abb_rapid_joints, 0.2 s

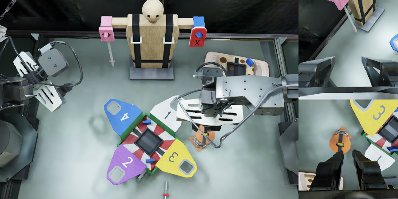R joints -7 3 16 0 71 89, 34 -111 140, 0 0 -100, 7 100 0, 15. L joints 11 -39 56 46 49 -46, 163 260 184, 62 -36 -70, -72 -61 -33, 54. Camera -176 27 808, 40 0 -92, 2 -100 0
T_ROB_R: MoveAbsJ [-6.9,2.5,15.7,-0.1,71.0,88.7], vmax, fine, tool0;
T_ROB_R: g_MoveTo 15.4;
T_ROB_L: MoveAbsJ [10.8,-39.3,56.3,46.1,49.3,-45.8], vmax, fine, tool0;
T_ROB_L: g_MoveTo 54.4;

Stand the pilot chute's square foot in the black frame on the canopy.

T_ROB_R: MoveAbsJ [-7.7,-0.4,20.9,-0.1,68.7,93.7], vmax, fine, tool0;
T_ROB_R: g_MoveTo 15.7;
T_ROB_L: MoveAbsJ [3.1,-32.9,55.6,59.9,57.4,-67.0], vmax, fine, tool0;
T_ROB_L: g_MoveTo 55.6;
